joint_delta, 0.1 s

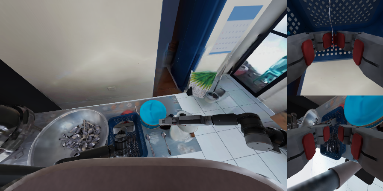R joints -87 40 -148 134 31 -40 -121, 358 -120 313, 25 73 -64, 20 -69 -70, 28. L joints -89 -114 149 -44 53 63 88, 468 163 65, 57 9 -82, -12 99 3, 11. Torso joints 279. Base. Head 0 50. Camera 78 0 943, 63 0 -77, 0 -100 0

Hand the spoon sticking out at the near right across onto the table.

R501500500500500500500502 L502500503502507503493499 B500500500
